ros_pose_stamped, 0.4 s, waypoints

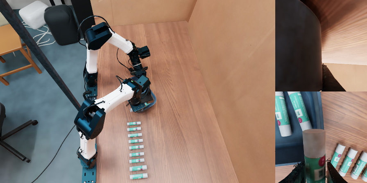R 279 7 107, 11 1 -99, 33 -95 2, 22. L 342 208 58, 28 -70 -66, 87 47 -13, 4. Camera 242 -423 1034, 5 50 -87, 99 -10 -1
right_pose: {position: {x: 0.2793, y: 0.0067, z: 0.1072}, orientation: {x: 0.985, y: 0.165, z: 0.055, w: 0.002}}
right_gripper: {position: 0.0219}
left_pose: {position: {x: 0.3423, y: 0.2075, z: 0.0579}, orientation: {x: 0.444, y: 0.795, z: -0.261, w: 0.321}}
left_gripper: {position: 0.0039}

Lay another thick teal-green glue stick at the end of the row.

right_pose: {position: {x: 0.2687, y: -0.1342, z: 0.1130}, orientation: {x: 0.991, y: 0.115, z: 0.062, w: -0.010}}
right_gripper: {position: 0.0166}
left_pose: {position: {x: 0.3399, y: 0.2071, z: 0.0541}, orientation: {x: 0.444, y: 0.794, z: -0.268, w: 0.316}}
left_gripper: {position: 0.0000}
